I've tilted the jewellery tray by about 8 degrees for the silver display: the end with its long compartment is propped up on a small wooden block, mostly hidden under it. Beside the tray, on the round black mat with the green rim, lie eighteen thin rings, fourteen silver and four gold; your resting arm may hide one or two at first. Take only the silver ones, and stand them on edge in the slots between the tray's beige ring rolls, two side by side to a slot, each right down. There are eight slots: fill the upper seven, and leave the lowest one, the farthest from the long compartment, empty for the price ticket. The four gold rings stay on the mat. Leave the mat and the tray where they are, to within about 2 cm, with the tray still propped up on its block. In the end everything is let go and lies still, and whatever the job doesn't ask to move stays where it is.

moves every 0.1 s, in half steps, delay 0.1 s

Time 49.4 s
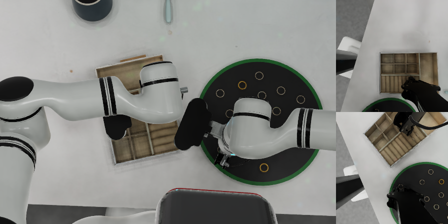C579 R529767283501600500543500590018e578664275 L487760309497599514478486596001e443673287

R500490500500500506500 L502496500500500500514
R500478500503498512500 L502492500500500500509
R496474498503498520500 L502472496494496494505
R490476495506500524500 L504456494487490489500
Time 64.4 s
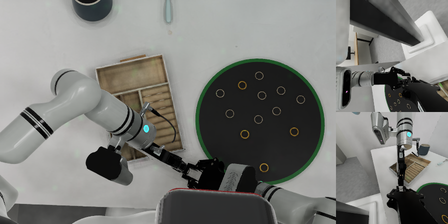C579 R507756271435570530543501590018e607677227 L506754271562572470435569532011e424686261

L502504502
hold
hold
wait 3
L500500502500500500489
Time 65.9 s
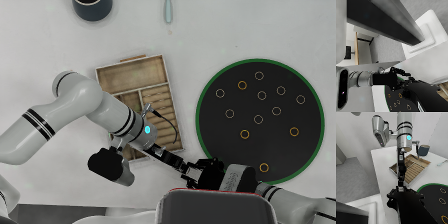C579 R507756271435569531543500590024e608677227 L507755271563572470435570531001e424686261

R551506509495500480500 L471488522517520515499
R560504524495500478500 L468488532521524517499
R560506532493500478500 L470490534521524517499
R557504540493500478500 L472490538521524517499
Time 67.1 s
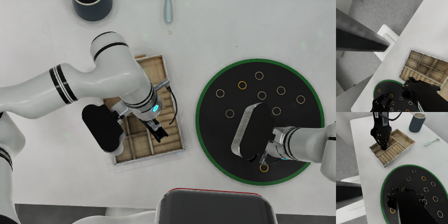C579 R538759290470594517543497590024e609659261 L493751291524596485446526580001e431674283

R539506538491502481500 L485498543521524517499
R530506526489502481500 L489500539521524517499
R522506523489502481500 L490502533521524517499e533498510
R513506517489500481500 L494504524521524517499e532502506
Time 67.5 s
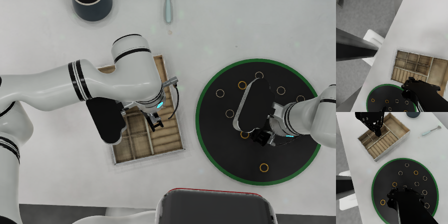C579 R546761296484598510544498590024e603654271 L489751300510599497458507590001e436670287

R511506513489500481500 L497508516519524517499
R509506509491500485500 L501508514517520513499
R507506508491500487500 L501508512517518511499
R507508508493500490500 L502508506511512507499
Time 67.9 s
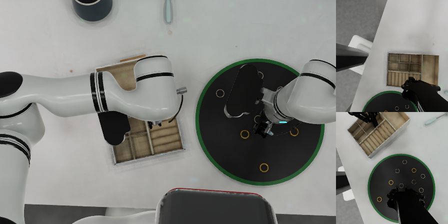C579 R549762299497600502544499590024e594653277 L488753303500600509473491596001e441671288

R503510508 L504510502506508506499
R502508504 L502506502504504504499
R500508502498500500500 L502506500
R498512500 L500510502
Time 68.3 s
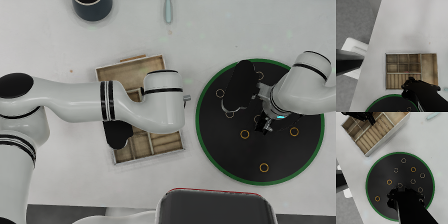C579 R550763300501600500543500590024e591653278 L488755304497599513478486597001e443671288

R498510500 L500508500
R496504500
hold
hold
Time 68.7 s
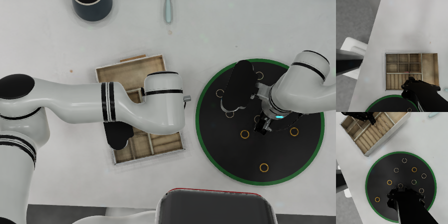C579 R549764300501600499544501590024e590654278 L488756304497599513478486596001e444672287

hold
R500504502 L500502502
R500506500 L500504502
R500506498
R500506500 L500504500
R500506502 L500506500
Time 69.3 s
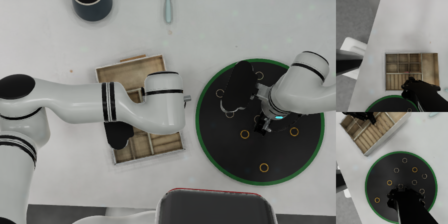C579 R549765300500600499543501590024e590654278 L488757304497599514478486597001e444672287

R502506500 L500506500
R500506500 L500504500
R500506500 L498504500
L500504500
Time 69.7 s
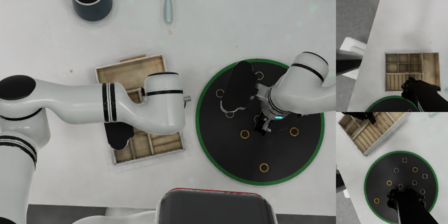C579 R549766300500600499544501590024e589655278 L488757304497599514478486597001e444672287

hold
hold
hold
R502502500500500500495 L500506502500500500506
R502502500500500500495 L500512502
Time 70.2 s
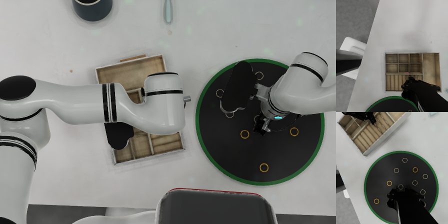C579 R549767300500600499543500590023e589655278 L488758304497599514478486596001e444672287

R500504498500500500492 L498514502
R500504498500500500492 L498512500
R500502498500500500494 L500506500
R500502496500500500495
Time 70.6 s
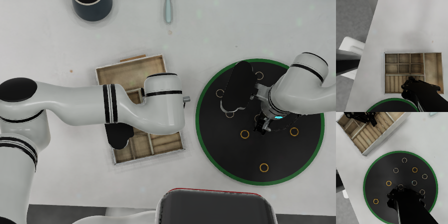C579 R550767300501600500543500590018e589655278 L488760304497599514478486596001e444673286

R500502496500500500495
R500502496500500500506
hold
hold
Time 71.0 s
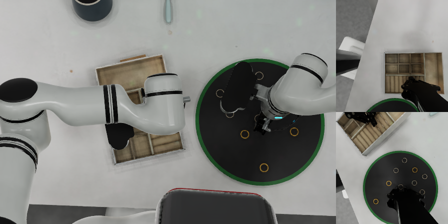C579 R550767300501600500543499590018e589655278 L488760304497599514478486596001e444673286

hold
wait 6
R500490496500498506500 L500496500500500500514
R498478498501498512500 L500492500500500500508
R485472491503498516500 L500472496496496494505
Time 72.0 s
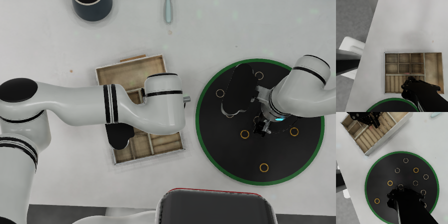C579 R549766299498600500542501591018e591655277 L488760304497599513478486597007e444673286

R469472480505496520500 L500456494489488489500
R456480469503496522500 L497462490485484487500
R458486471505498522500 L497470484483482487500
R456488467505498522500 L500480474483482485500
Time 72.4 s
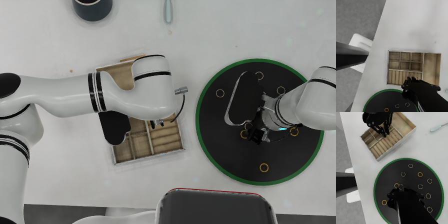C579 R542761294483599502539505592018e599654273 L490752302505600505469496595010e439671287

R456490467505498520500 L504486470483482485500
R454492467505498520500 L508492463481480485500
R454494467505498520500 L510494465481482485500
R454494467507500520500 L510496463481482485500
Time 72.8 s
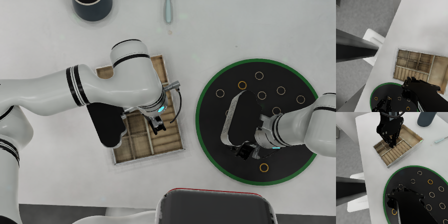C579 R532760287469595505537507593018e604658267 L492749296516599494458512590010e434672285

R450494465507502520500 L510498465481482487500
R447494461507502520500 L510500463481480487500
R449494463509502519500 L512502463481480487500
R454494469509504519500 L512502463481480487500
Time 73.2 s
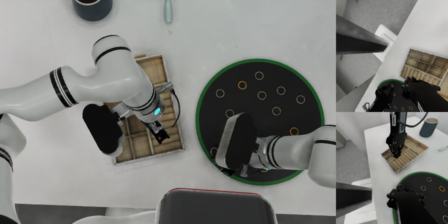C579 R522759280457589511537507593018e607664258 L495749289527595484449528581010e430675281

R460494475509504519500 L514502463481480487500
R466494478511504519500 L514504463481480487500
R473496482513506519500 L516506463479478487500
R477496485513506517500 L516508465479478489500e493528458
